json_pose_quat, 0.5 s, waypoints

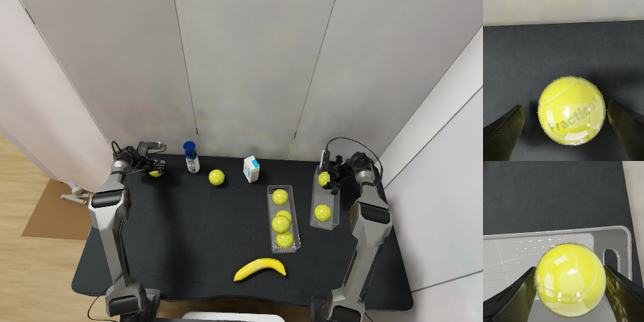R 502 -358 57, 23 24 -94, 96 -21 18, 64. L 525 377 38, 33 -15 -93, -7 -99 13, 92. Camera -91 0 1060, 55 0 -83, 4 -100 2
{"right": {"position": [0.502, -0.358, 0.057], "rotation": [0.021, -0.760, -0.628, -0.166], "gripper": 0.064}, "left": {"position": [0.525, 0.377, 0.038], "rotation": [0.071, 0.983, -0.022, 0.168], "gripper": 0.092}}

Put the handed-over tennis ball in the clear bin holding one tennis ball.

{"right": {"position": [0.501, -0.356, 0.046], "rotation": [0.027, -0.759, -0.627, -0.170], "gripper": 0.049}, "left": {"position": [0.527, 0.373, 0.032], "rotation": [0.077, 0.982, -0.022, 0.172]}}
